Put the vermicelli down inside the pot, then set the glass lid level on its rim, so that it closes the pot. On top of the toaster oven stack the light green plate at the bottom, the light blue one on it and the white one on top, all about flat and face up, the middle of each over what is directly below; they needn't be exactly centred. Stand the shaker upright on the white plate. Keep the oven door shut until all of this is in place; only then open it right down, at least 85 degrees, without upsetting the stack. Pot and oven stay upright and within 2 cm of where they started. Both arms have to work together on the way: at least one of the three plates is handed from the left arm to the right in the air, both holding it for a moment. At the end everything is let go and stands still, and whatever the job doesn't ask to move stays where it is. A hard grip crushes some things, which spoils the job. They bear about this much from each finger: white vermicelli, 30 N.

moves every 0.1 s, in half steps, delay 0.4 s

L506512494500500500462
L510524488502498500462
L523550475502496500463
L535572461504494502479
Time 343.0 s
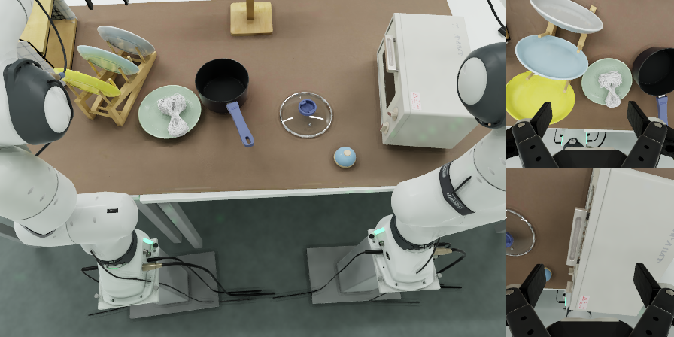C566 R603663444506599487599496513088e608608336 L410664435504599490599497512088e406609323

L552598437506492502494
L562614418508490502500
L569628402510488502500
L571636392510488502500
L569640390512486502500
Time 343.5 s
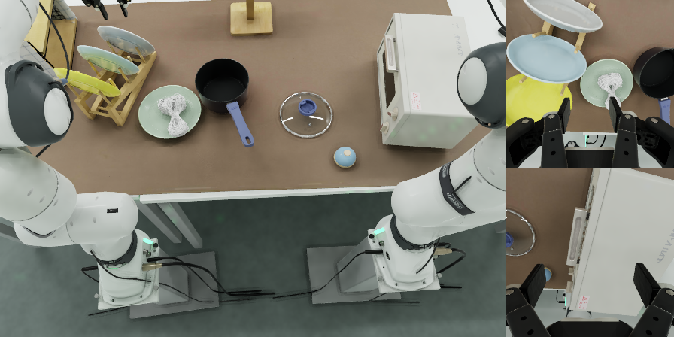C566 R603663444506599487599496513088e608608336 L412672434504599490599498512050e406609321

L569642392512486502500
L565638396512486502500
L563634402512486502500
L554614413510488502500
L546596423510488502500
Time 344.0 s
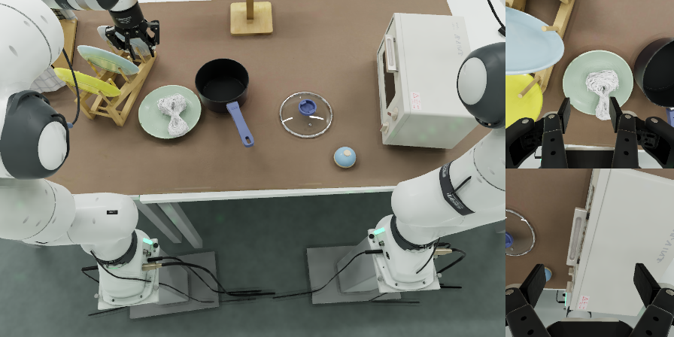C566 R603663444506599487599496513088e608608336 L425697421502600493599499517050e409607309

L536566441508490502500
L527544455508492500500
L517518470506494500500
L511502480506494498500
L506492486506494498500
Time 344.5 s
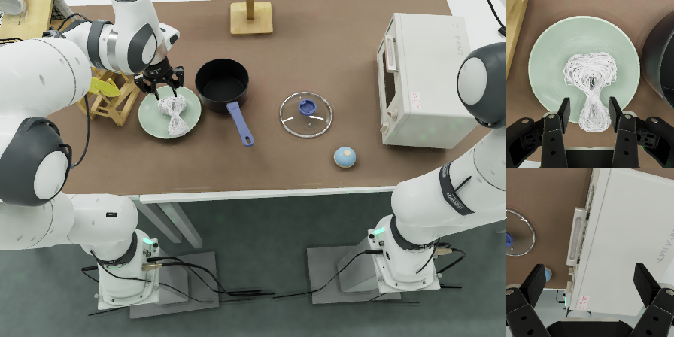C566 R603663444506599487599496513088e608608336 L436723407500600497598501522050e411607303

L506490488506496498500
L506490488506496498500
L506490488506496498500
L504490488504496500500
L502492490
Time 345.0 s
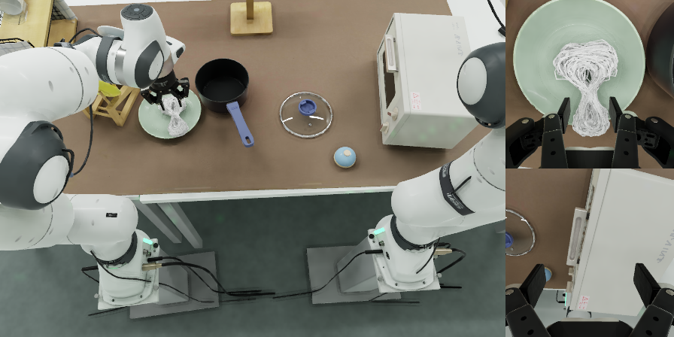C566 R603663444506599487599496513088e608608336 L438728404500600498597501523050e412607302

L500494494
hold
hold
L500504502
L500504504
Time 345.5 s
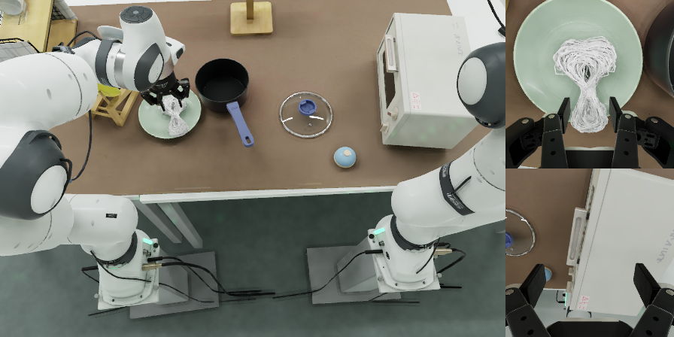C566 R603663444506599487599496513088e608608336 L439726402500600500597500525050e412607299

L500504504
L500504504
L500504504
L500504504
L502504502
L502504502
L502504502
R490510494 L502514504
R480522487502498500500 L502524504
R457546475502494502500 L502544506
R437566462504492502500 L502560506
R414590442506490504500 L500574506
R398604423508490504500 L500578504
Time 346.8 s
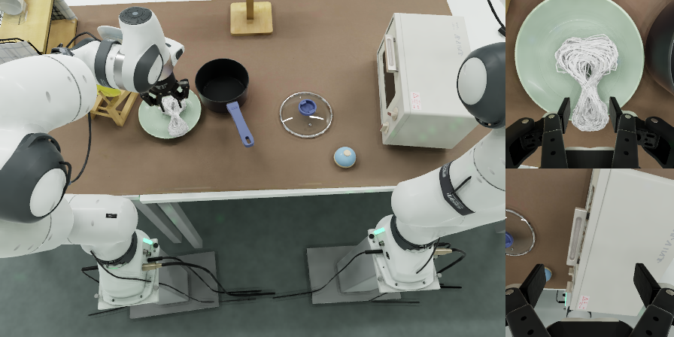C566 R603664444506599487599496514088e608608335 L439727402500600500597500526050e411607299

R386616409510490506500 L500568504
R383620401510490508500 L498556506
R383624399510490508500 L498532506
R387624401510490508500 L496516506
R389624403510490508500 L496504506504502504475
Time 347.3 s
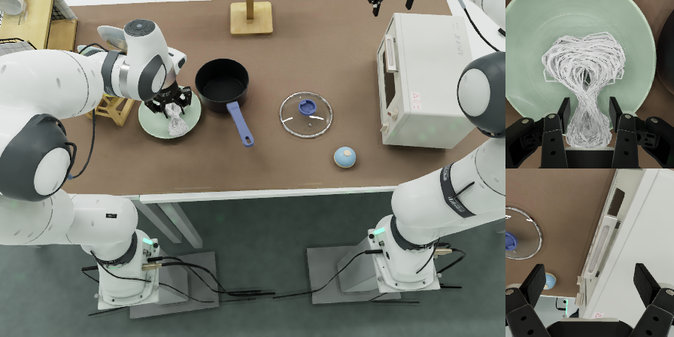C566 R589678440507599488598496521088e607607331 L439738402501600499597499526050e412607306

R389622407510490508500 L494498506506502504475
R392618411510490508500 L494498506506502504476
R394614413510490508500 L494498506506502504492
R406600423508492508500 L494498504
R418588434506494506500 L494498502
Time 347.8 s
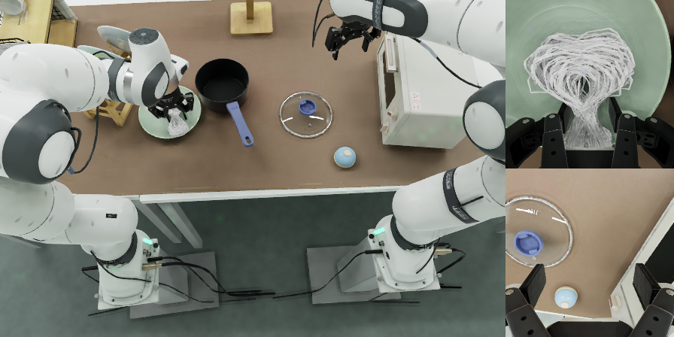C566 R566703426505600493595498531088e605606322 L439743402502600498596499526041e412607312

R437568452504496506500 L494482502
R451552469504498506500 L494464500
R470530483 L496430502
R484516492 L498398502
R492504494 L514362508
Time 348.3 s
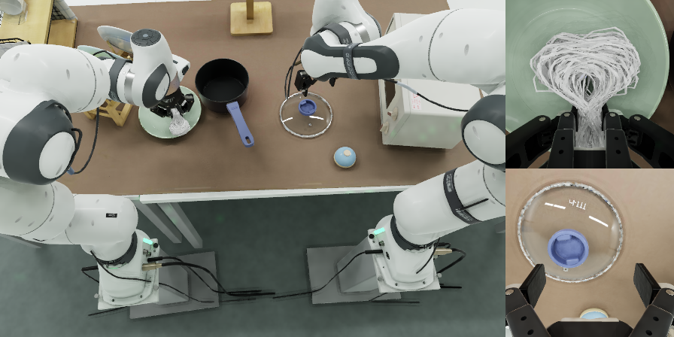C566 R547723412502600499592498539088e602606321 L440744403501600499597500525025e412607311

R494500494 L530340515
R494500494 L575364540
R494500494 L618400563
R496500494 L652448580494500496500
R496500494 L666484593490502496500
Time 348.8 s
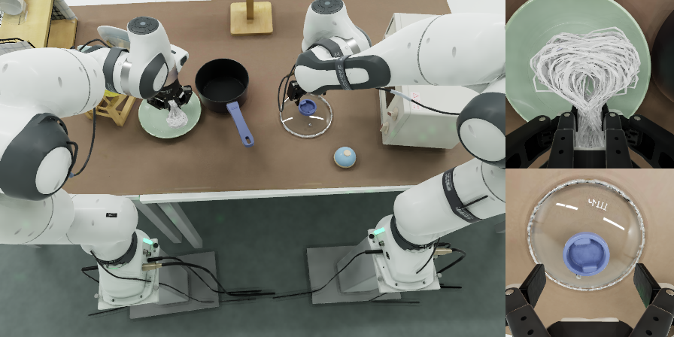C566 R543728409501600500591499541088e601606323 L439732405499600501597501525025e412607306

R498498494 L654508592488502496500
R500498496 L638518592486502496500
R502496496 L606518573486500496500
R502496498 L582510556488500498500
R502496498 L551502533490500500500
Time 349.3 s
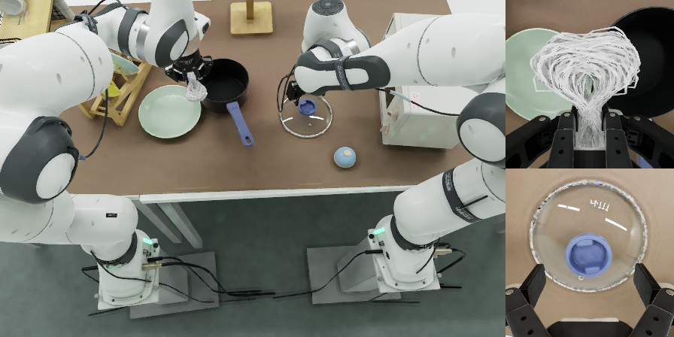C566 R542729409500600500592500540088e601606323 L459715416498600506597500526025e414608309

R502496498 L530496517492502500500
R502496498 L516492504492502502500
L508492498494502502500
L508494498494502502500
L508496498494502502500
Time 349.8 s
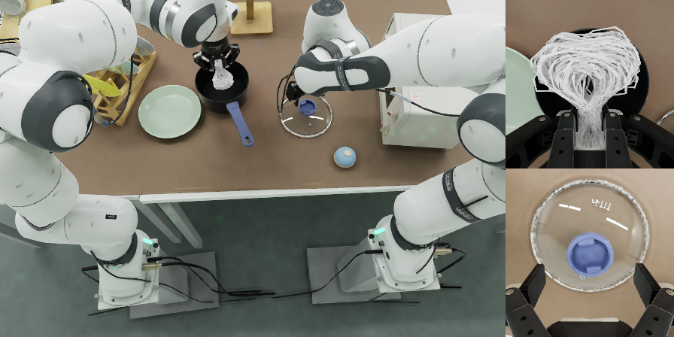C566 R542728409500600500592500539088e601606323 L475718428501600503597499526025e416611329

L508498498
L506500502
L502504504
L500504504
L498504502
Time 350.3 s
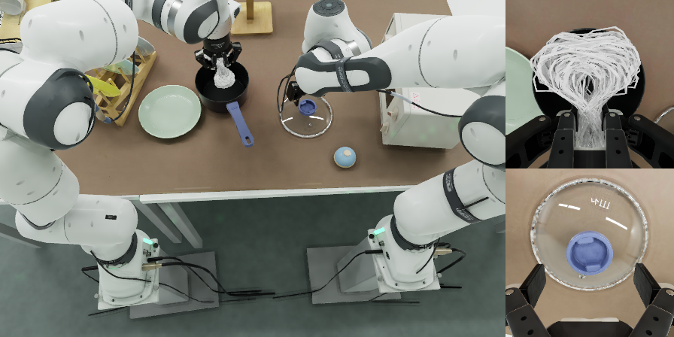C566 R542728409500600500592500539088e601606322 L476717428500600501597500525025e416612330

hold
hold
L498496498
L498496498
L498496498
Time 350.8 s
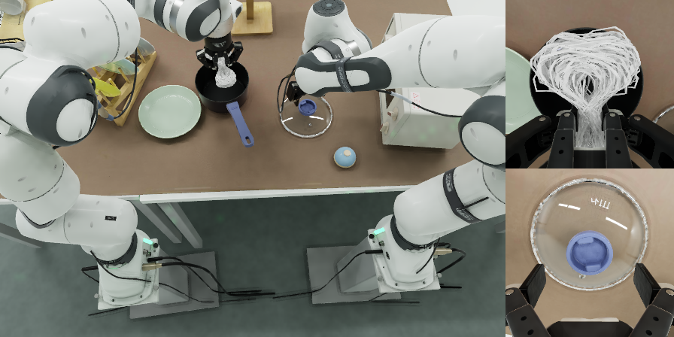C566 R542728409500600500592500539088e601606322 L477717428500600500597500525025e416613332

L498496498
L498508498
L498520498
R500510500 L498544498
R500518500 L498568498
R500534500 L500594498
R498548504 L502612498
R496560506 L504612498
R496566508 L504606498
R496560510 L504582500
